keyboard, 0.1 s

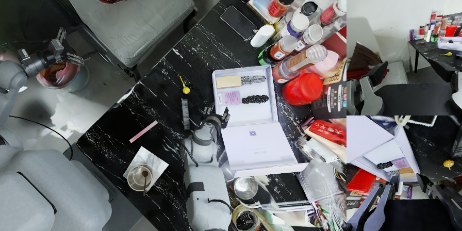R 171 1102 144, 32 76 57, -93 14 34, 47. L -297 1047 380, 81 28 51, 53 1 -85, 100. Camera 1197, 0 100 10, 100 0 0

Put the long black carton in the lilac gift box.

R> a16 r1 s5 k4 q3 j2
